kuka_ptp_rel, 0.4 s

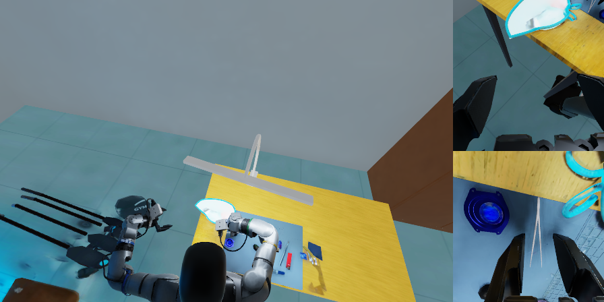R joints -78 -34 87 5 31 58 42, 270 -90 21, 0 -1 -100, 100 0 0, 29. L joints -23 78 -16 13 -39 15 -66, 293 228 133, 38 -67 -64, -86 -50 2, 82. Camera -56 -37 1079, 62 -1 -78, 1 -100 2

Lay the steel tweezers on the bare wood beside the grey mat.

R: PTP_REL {A1 0.60, A2 0.74, A3 0.32, A4 1.48, A5 -0.42, A6 -0.95, A7 -0.19}
R: GRIP(28.0)
